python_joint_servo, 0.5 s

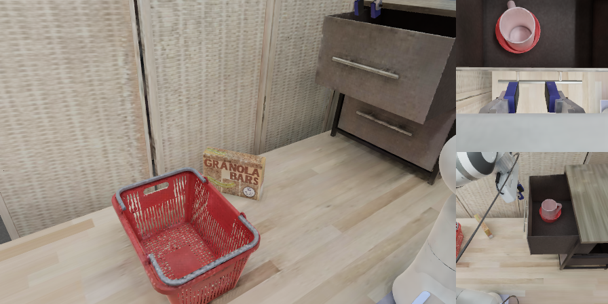R joints -8 -25 -6 -127 -27 107 -52, 411 -191 468, 0 -42 -91, -100 0 0, 32. Camera -71 524 544, 71 -48 -51, -55 -83 3
arm.servo_j([-0.143, -0.432, -0.099, -2.221, -0.469, 1.863, -0.902])
arm.gripper.move(0.032)

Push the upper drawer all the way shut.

arm.servo_j([-0.178, -0.406, -0.119, -2.305, -0.558, 1.986, -0.863])
arm.gripper.move(0.033)
